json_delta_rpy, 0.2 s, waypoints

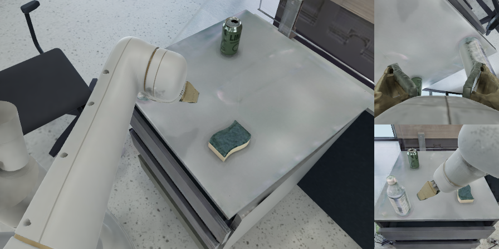R 416 -18 136, 38 38 -84, -62 78 8, 112. Camera 170 -408 669, 34 45 -83, 80 -61 0

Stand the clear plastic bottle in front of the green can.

{"arm": {"position": {"x": -11.5, "y": 20.3, "z": 12.0}, "rotation": {"roll": 1.5, "pitch": -3.0, "yaw": 4.8}, "grip": 0.68}}
